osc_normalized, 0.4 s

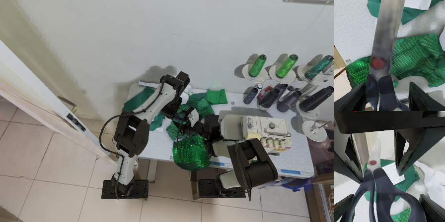R 312 -34 218, 61 75 -27, 78 -63 0, 74. L 335 8 227, 3 2 -100, 90 -43 2, 51. Camera -81 30 1048, 46 0 -89, -1 -100 0

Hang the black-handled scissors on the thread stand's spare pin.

[-0.010, -0.044, 0.004, -0.015, 0.012, -0.052, -0.18, -0.063, 0.128, 0.266, -0.011, 0.005, -0.004, -0.72]
